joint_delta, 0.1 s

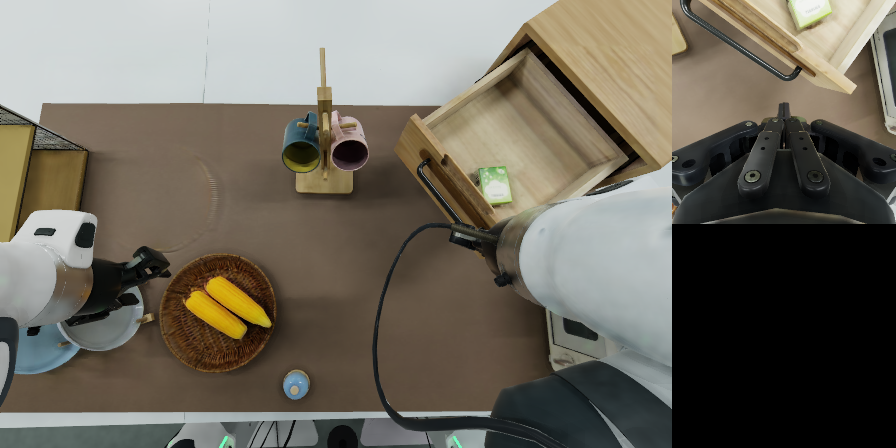R joints 16 -2 8 -96 -12 95 45, 521 -207 349, 13 -18 -97, -34 -93 12, 0. L joints -1 -14 -9 -119 -1 101 -47, 461 341 251, -6 0 -100, 67 -74 -4, 64. Camera 486 14 758, 16 -1 -99, -1 -100 1

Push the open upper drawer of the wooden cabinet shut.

R519514525467440546616499 L494476482414489582433499
